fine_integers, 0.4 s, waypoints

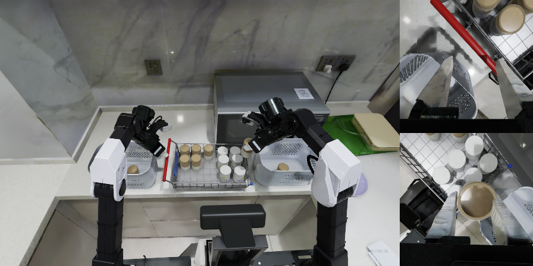R 381 -134 264, 37 37 -85, 70 -71 0, 46. L 414 220 201, 28 -31 -91, -75 -66 0, 57. Camera -94 66 835, 69 -1 -73, -3 -100 -1
38110,-13439,26368,-26264,-10751,-7454,4558,41417,21957,20096,26586,-11938,5783,5689

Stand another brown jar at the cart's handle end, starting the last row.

37534,527,20774,-26322,-10562,-7609,2803,40970,33793,16343,27813,-11445,3890,5748
